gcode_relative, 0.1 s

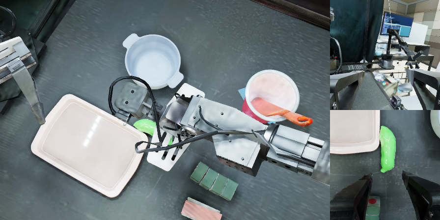R 13 34 65, 1 23 -97, 100 -2 1, 45. L -112 195 297, -46 -89 7, -88 46 14, 61. Camera -109 -23 721, 24 12 -96, 43 -90 -1

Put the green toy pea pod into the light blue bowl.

T1 G91 G1 X-0.1 Y0.7 Z0.6 A0.2 B-0.1 C0.0 S43.7
T2 G91 G1 X0.6 Y1.2 Z1.8 A-0.2 B0.6 C0.1 S61.0
